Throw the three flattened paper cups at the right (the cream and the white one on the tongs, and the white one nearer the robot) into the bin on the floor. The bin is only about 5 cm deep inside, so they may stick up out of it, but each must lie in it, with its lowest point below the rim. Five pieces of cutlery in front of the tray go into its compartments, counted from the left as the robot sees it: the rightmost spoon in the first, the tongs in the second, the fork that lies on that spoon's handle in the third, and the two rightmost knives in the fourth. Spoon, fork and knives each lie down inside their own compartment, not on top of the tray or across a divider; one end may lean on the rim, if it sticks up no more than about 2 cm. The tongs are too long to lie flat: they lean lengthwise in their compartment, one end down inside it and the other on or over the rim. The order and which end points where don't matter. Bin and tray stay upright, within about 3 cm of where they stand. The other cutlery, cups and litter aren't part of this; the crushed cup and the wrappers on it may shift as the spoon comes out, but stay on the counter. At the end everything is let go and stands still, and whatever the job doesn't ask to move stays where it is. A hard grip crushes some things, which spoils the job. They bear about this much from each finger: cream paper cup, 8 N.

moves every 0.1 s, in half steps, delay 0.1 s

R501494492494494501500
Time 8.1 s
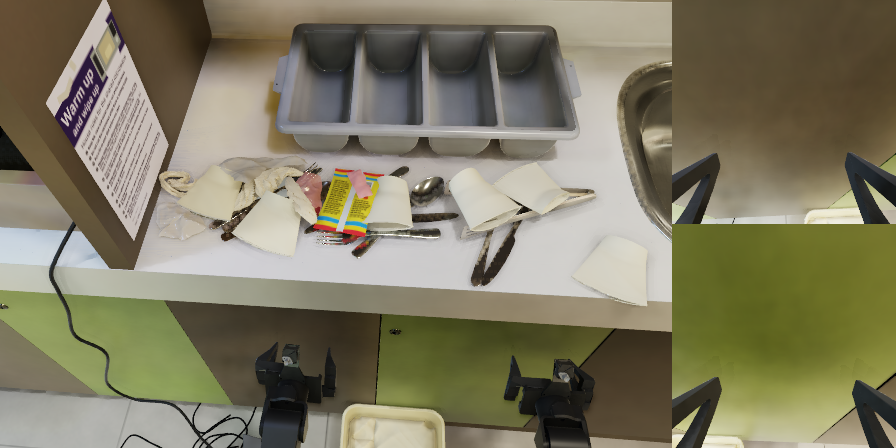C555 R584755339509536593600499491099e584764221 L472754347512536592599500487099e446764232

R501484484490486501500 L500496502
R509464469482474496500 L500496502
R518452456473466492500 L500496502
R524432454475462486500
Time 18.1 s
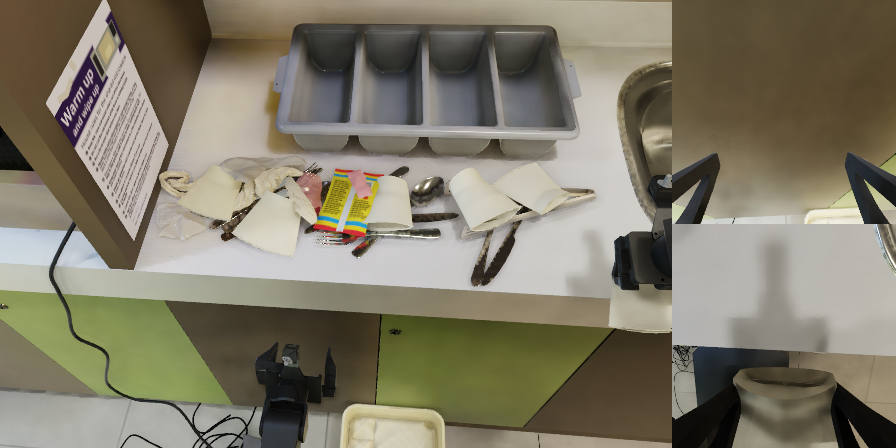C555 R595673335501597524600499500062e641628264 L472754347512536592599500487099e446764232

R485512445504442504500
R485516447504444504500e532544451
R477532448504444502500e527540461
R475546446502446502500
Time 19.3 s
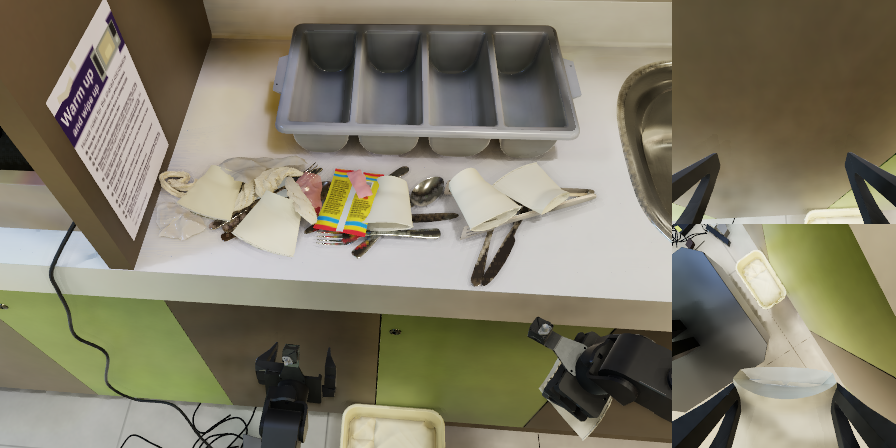C555 R573718315480596522562495578062e649648271 L472754347512536592599500487099e446764232

R453630470502484504500
R458640464500484502500e478618586
R468648453496484502500e487646557
R466644457497488508500
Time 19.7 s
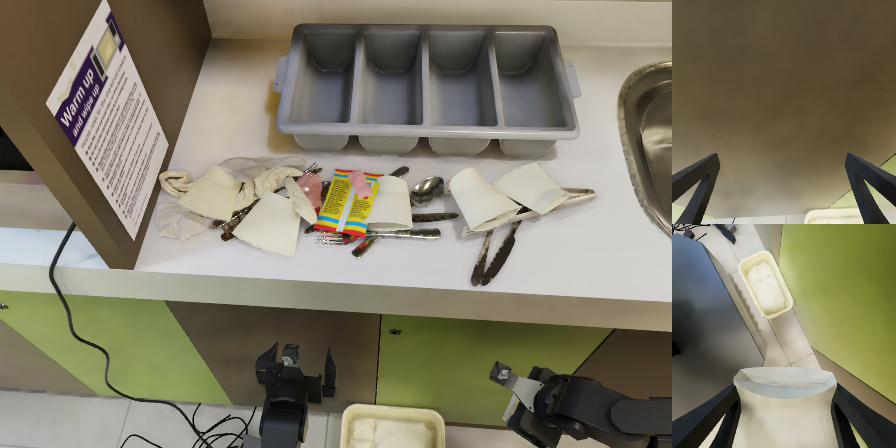C555 R563744310475594525552491585062e644666290 L472754347512536592599500487099e446764232

R476638478505490506500
R488650477504490502500e484634501
R484656477502492502500e485644485
R479654490504496504500
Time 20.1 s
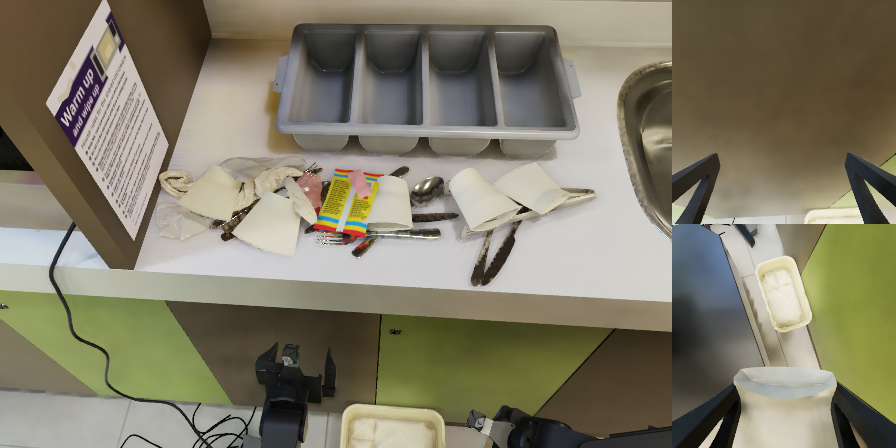C555 R556765305467590527541488590062e641689296 L472754347512536592599500487099e446764232

R464640519510492501500
R450638525508490499500e441612510
R442638529506488495500e434612504
R442630542504496498500
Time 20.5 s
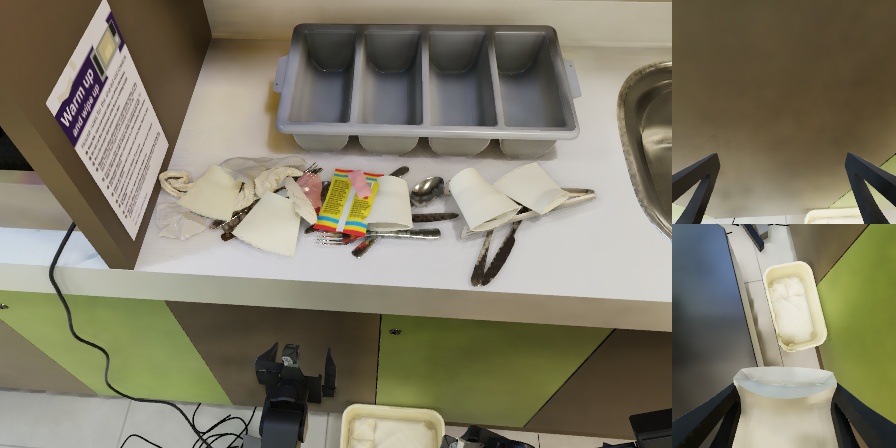C555 R544794303459587527533487593062e630714298 L472754347512536592599500487099e446764232

R428612569508494497500
R423604575508492495500
R422604571505492493500
R426604569503494494500e395562516
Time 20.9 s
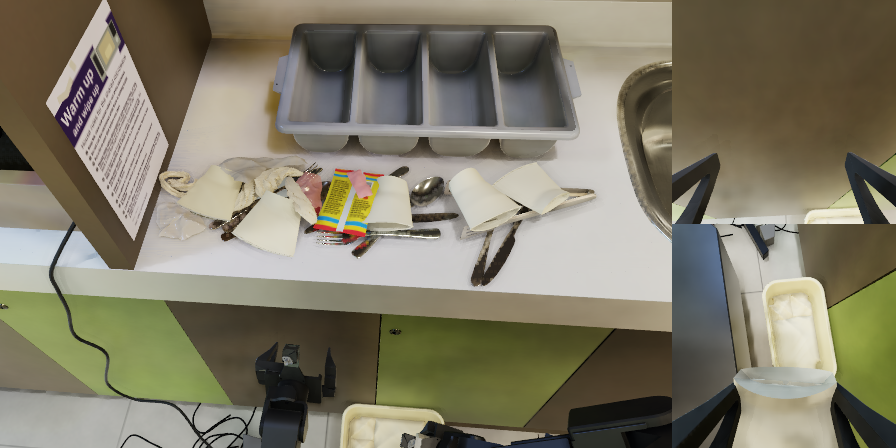C555 R527814312456586525525484596062e611728304 L472754347512536592599500487099e446764232

R436608568503498494500e398560503
R446612567503502494500
R463618560503502492500
R473618557503504492500
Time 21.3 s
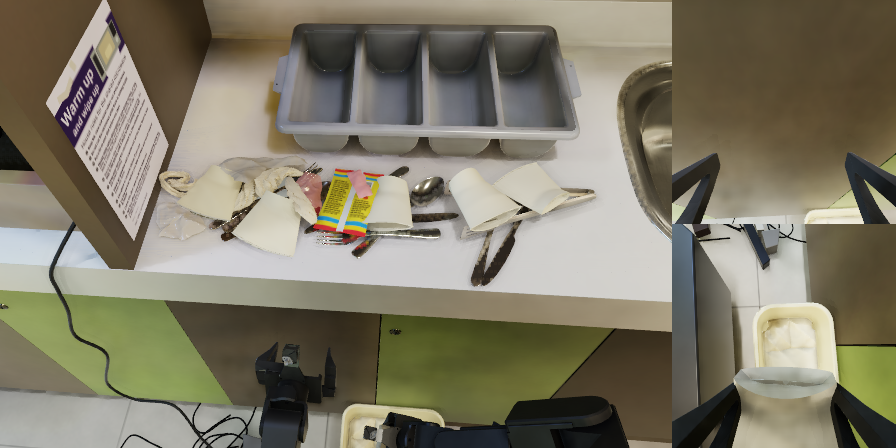C555 R511829321454586523518484597062e592737307 L472754347512536592599500487099e446764232

R492624545501506490500
R502626538501508490500
R515606529501508490500
R524588524501506488500
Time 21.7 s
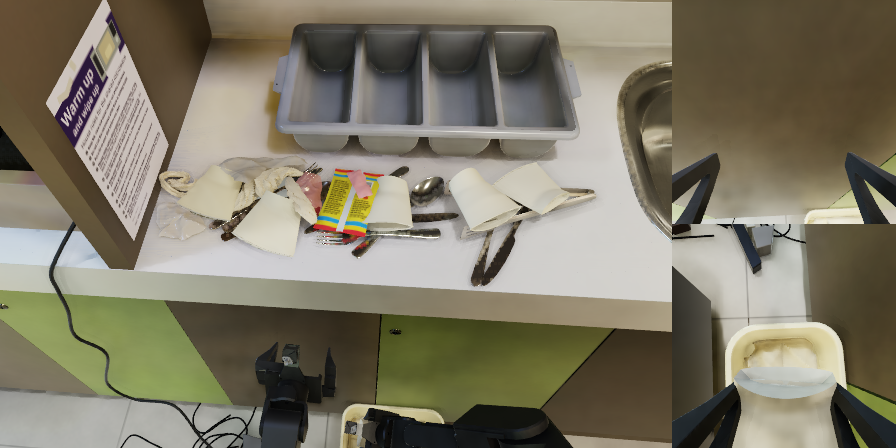C555 R500849329452584524517483597062e566745304 L472754347512536592599500487099e446764232

R534556519501506488519
R539530514503508488519
R537518505499504494514
R532516501
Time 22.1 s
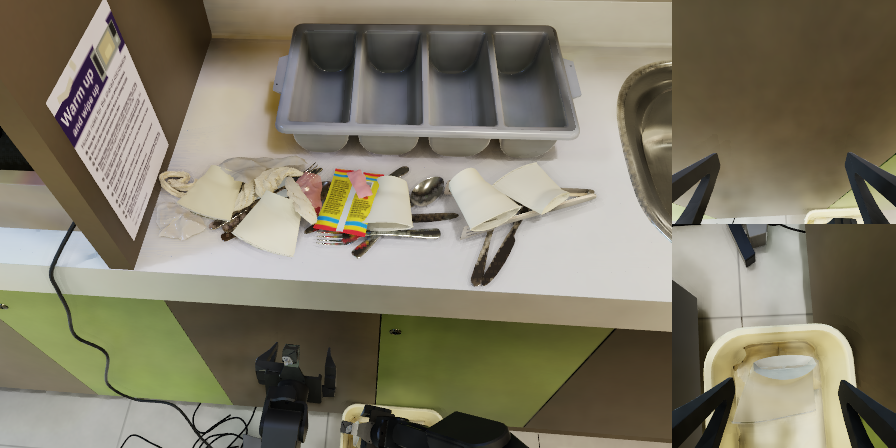C555 R498856331454585524518482597078e552747300 L472754347512536592599500487099e446764232

R532516503499504494500
R528514499499504494500
R516510495e511508493
R513508493
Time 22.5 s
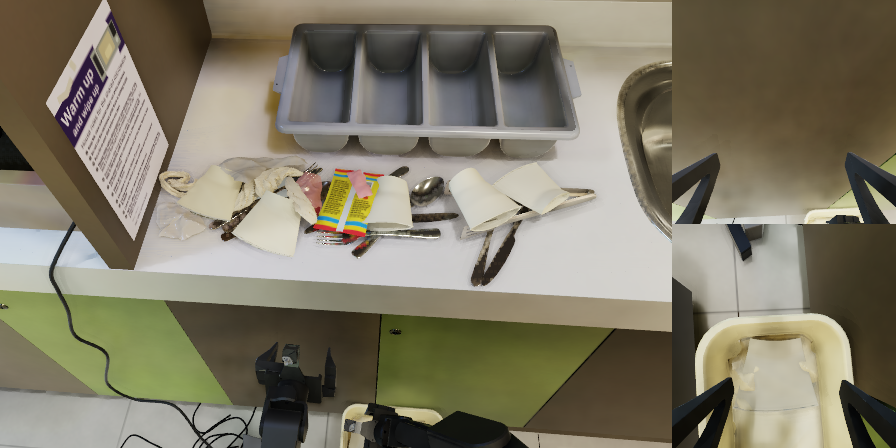C555 R501857332455586525517481597079e552747300 L472754347512536592599500487099e446764232

R512506497498506500500
R510502503
hold
R496498502
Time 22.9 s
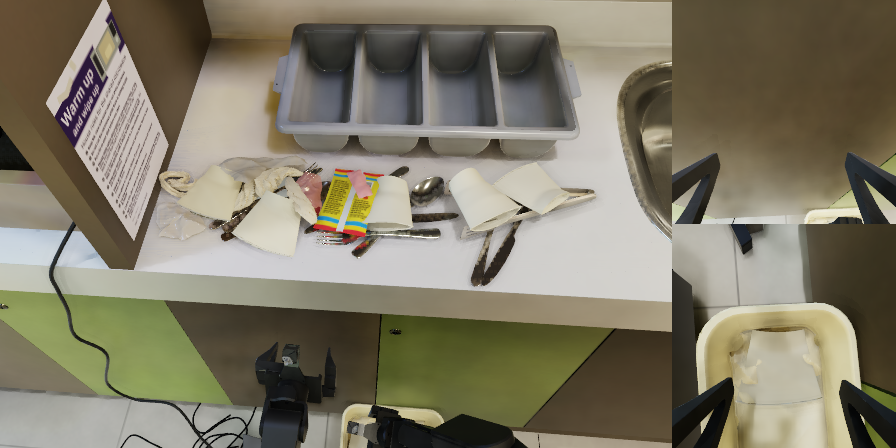C555 R503858331456586525519482596079e554748299 L472754347512536592599500487099e446764232

hold
hold
hold
hold
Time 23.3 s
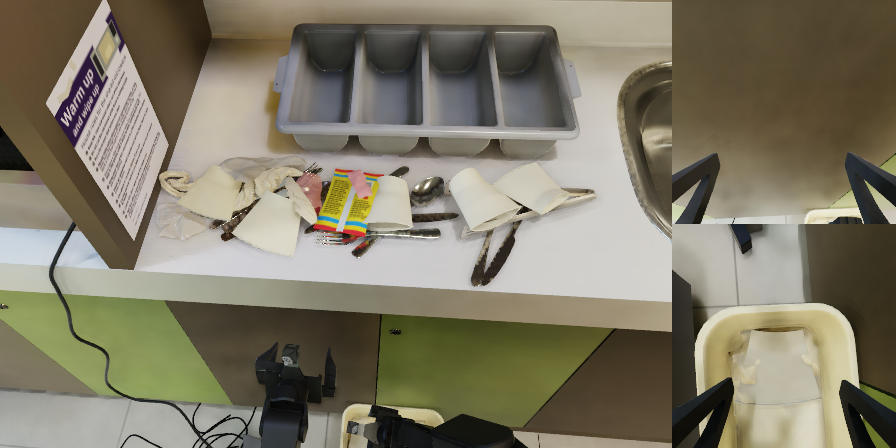C555 R503858331456586525519482596079e555748299 L472754347512536592599500487099e446764232

hold
R503478494
R509458489
R512410477497496508500
R512374481499496508500
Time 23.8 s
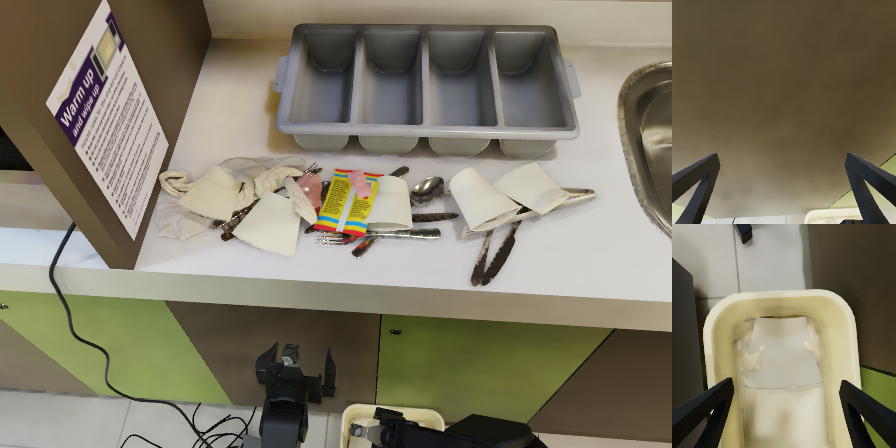C555 R507856329461588525520481596079e565748301 L472754347512536592599500487099e446764232

R507344467499496510500
R513330451497496510500e659452507
R532326435495498509510e660450491
R552324433495500507510
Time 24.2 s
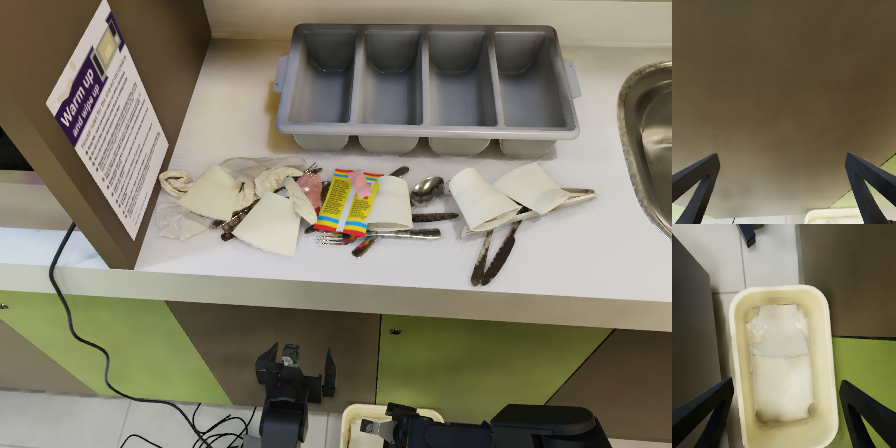C555 R514836325462589525520482596081e589741304 L472754347512536592599500487099e446764232

R564330434494502503506
R566340434492502501500
R558350436492502503509e613442463
R553358443492502503509e599446459
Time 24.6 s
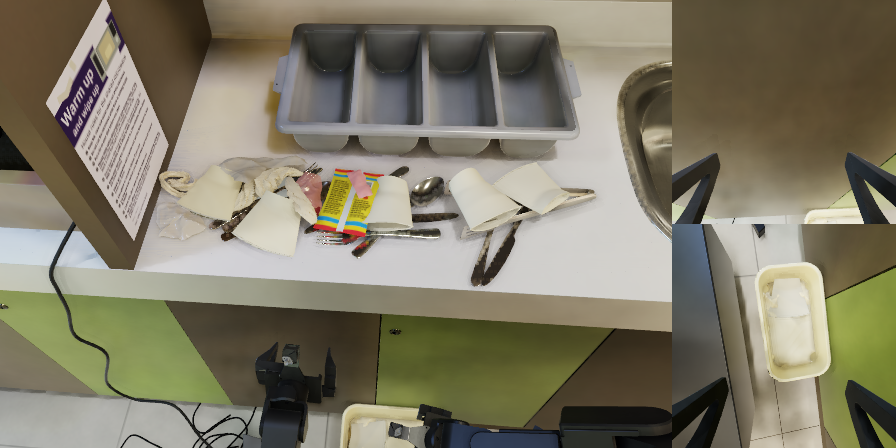C555 R530810315468592522524486596090e614730300 L472754347512536592599500487099e446764232

R546356460494504505505
R545354466494504505500
R541346486499504506500
R539346490499504506500
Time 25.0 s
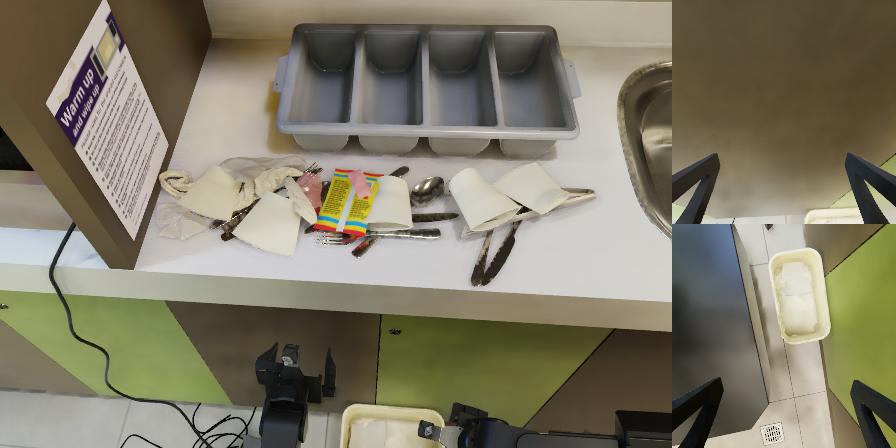C555 R541788307471594517528491596096e629720294 L472754347512536592599500487099e446764232

R538346495500504504500e558426471
R534346501502504504500e551426469
R528346503503504506500
R531346509505504506500
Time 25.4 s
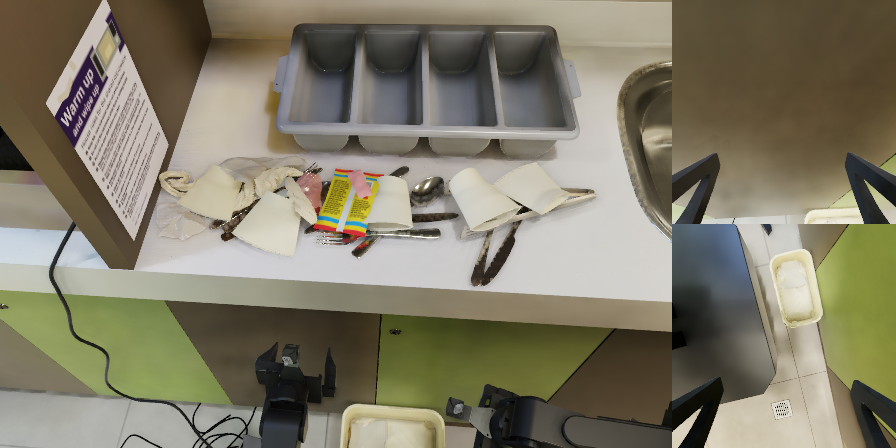C555 R550761307472595514534496594096e641706289 L472754347512536592599500487099e446764232

R531346513507504505500
R536350515506504501500
R534352517508504501500
R532354519508506501500
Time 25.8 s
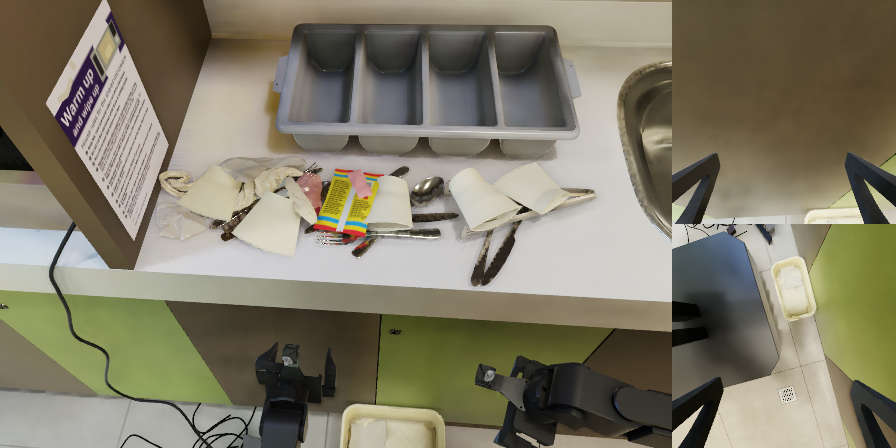C555 R557732308471595512538500593096e648688285 L472754347512536592599500487099e446764232

R536356517508506501500e520408458
R536356523508508503500e516410456
R543354530506514499500
R539356529504512502500
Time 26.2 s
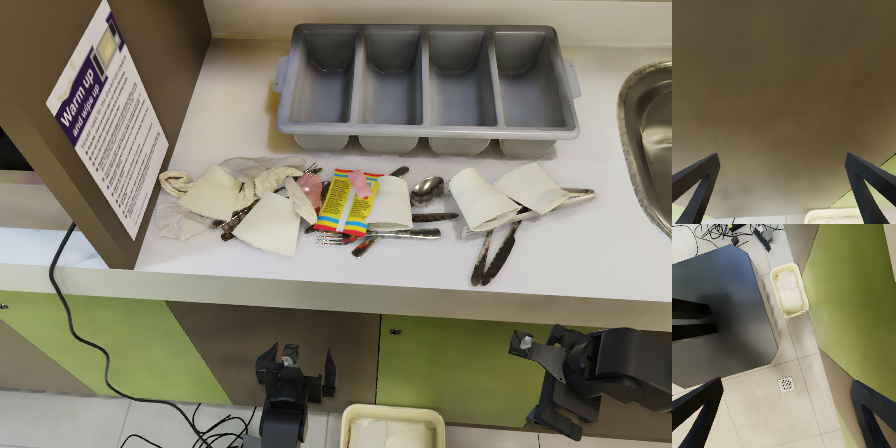C555 R564701310471595513540500591096e652669276 L472754347512536592599500487099e446764232

R534356539505512506500
R545362550502520502500
R545382578498526502500e474380458
R544396602498530502500
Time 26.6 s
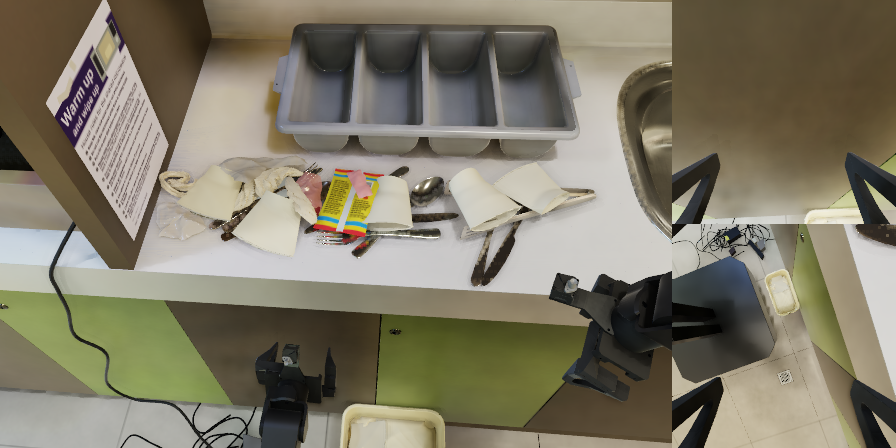C555 R571674316471594517546498589096e650650269 L472754347512536592599500487099e446764232

R530434628494532503500
R519462641496532502500
R516494647496532500500e448456571
R514516649496532500500e443462576
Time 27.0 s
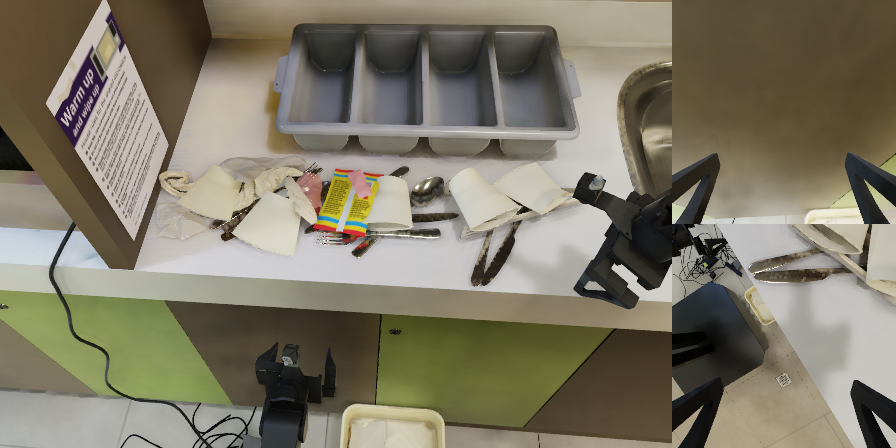C555 R576661340473593523563499578096e643636273 L472754347512536592599500487099e446764232

R515524645496532498500
R511524638496530500500
R510524608496524500500
R507520580496518500500
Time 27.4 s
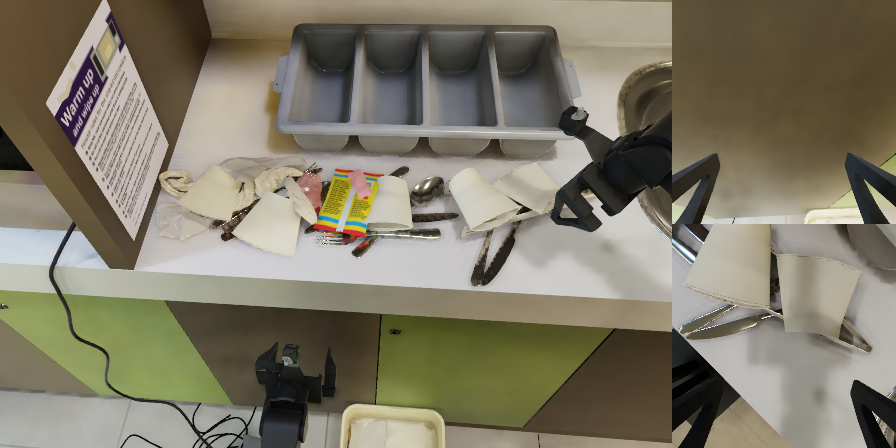C555 R578664366478594527577500564096e633631287 L472754347512536592599500487099e446764232

R508510541498510500500e472484521
R506508518e482484506
R504504502
R498492502
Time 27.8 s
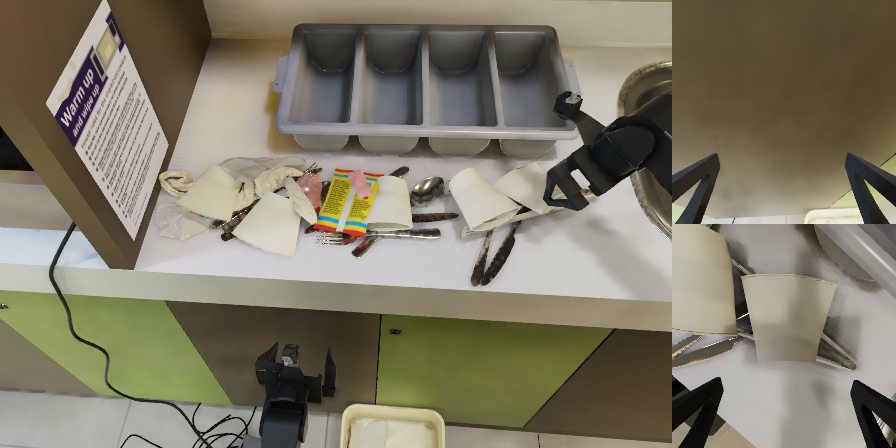C555 R579667374479594526580502559096e628630292 L472754347512536592599500487099e446764232

R498496502
hold
hold
hold
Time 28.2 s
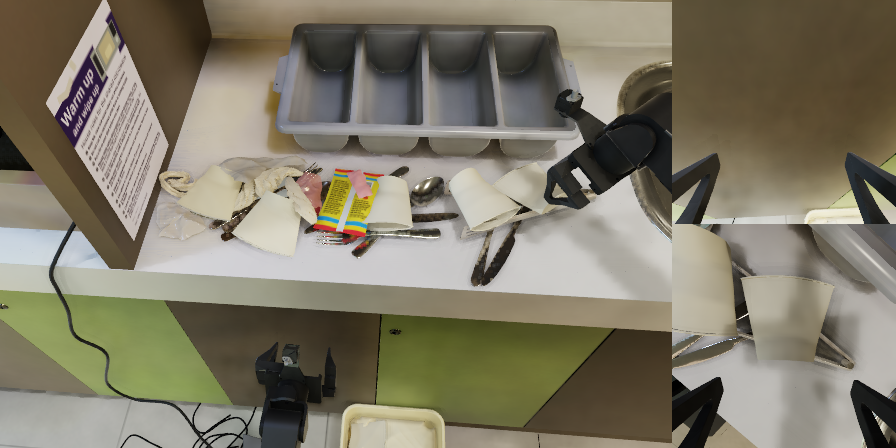C555 R579666374479594527581501559096e628630292 L472754347512536592599500487099e446764232

hold
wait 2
R495512507
R489524513
R486550519498502498500
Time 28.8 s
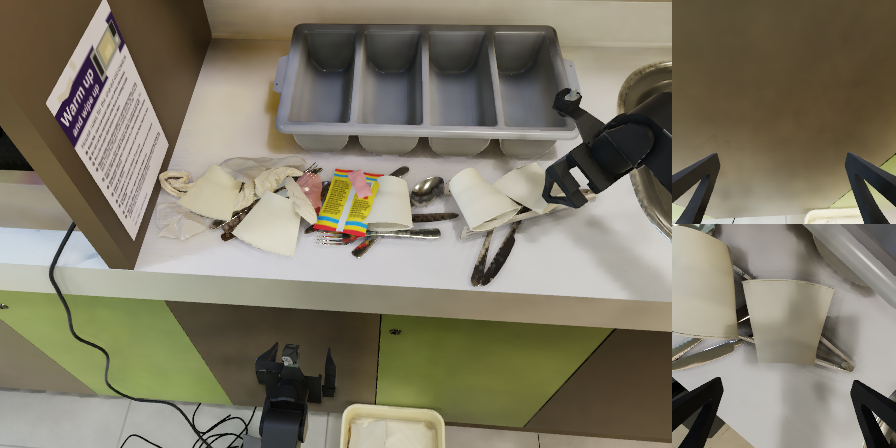C555 R579666374479594528581501559096e628629292 L472754347512536592599500487099e446764232

R484574524e484512528
R493586513494502499500e492516523
R498580498494502497500
R499560490
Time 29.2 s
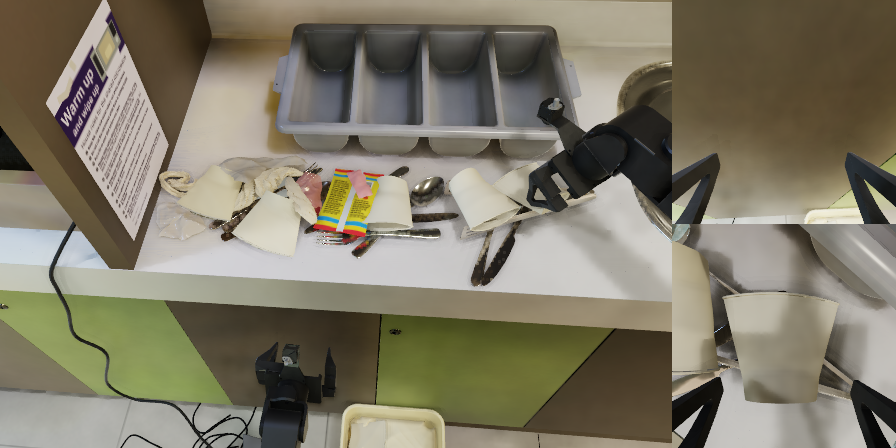C555 R576676379479593529582500557096e625631296 L472754347512536592599500487099e446764232

R497550488
R501534490
R505522491
R505518491
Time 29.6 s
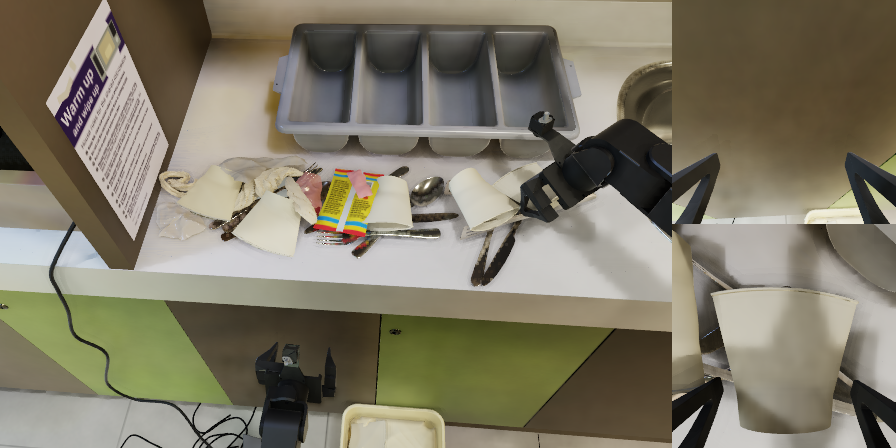C555 R575682379480594528582500557096e625632298 L472754347512536592599500487099e446764232

R505516491
R505516491
R505516491
R505514493
R504508498
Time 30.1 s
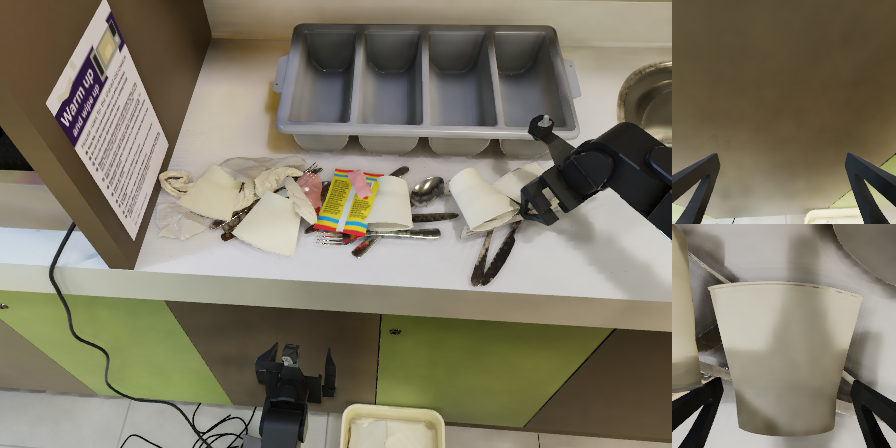C555 R575683378480594527582501558096e625633298 L472754347512536592599500487099e446764232

hold
hold
hold
R500502500500500500460
R500502500500500500460
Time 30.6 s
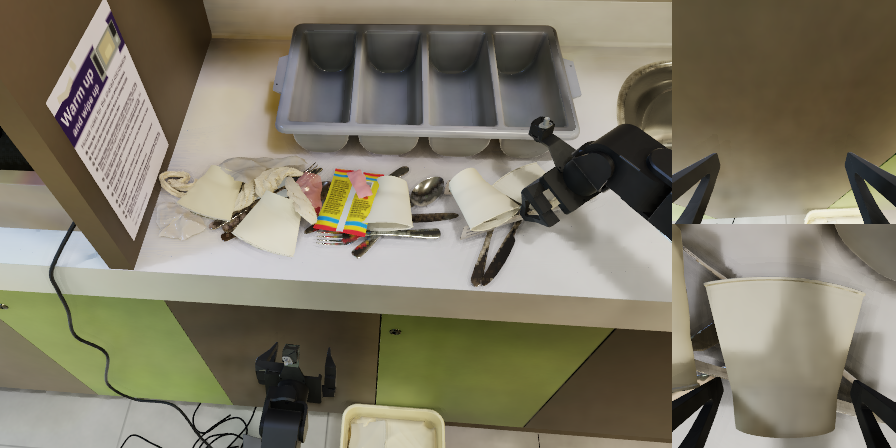C555 R576684378480594527582501558089e626633298 L472754347512536592599500487099e446764232

R500500500500500500473
R500498500502500500493
R500498500502500500495
R500498498500500500495
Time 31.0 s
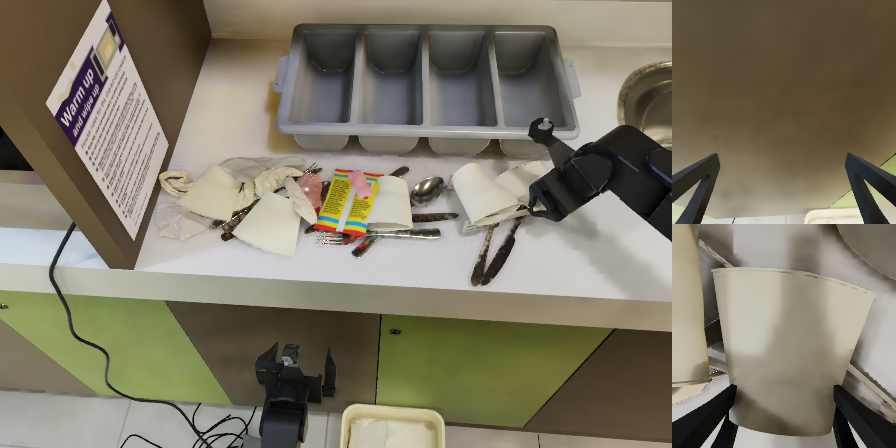C555 R576684378480594527582500558061e626633298 L472754347512536592599500487099e446764232

R500498500500500500495
R498498500500500502505
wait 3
R500484498
R500472496
R501452494
R501434492
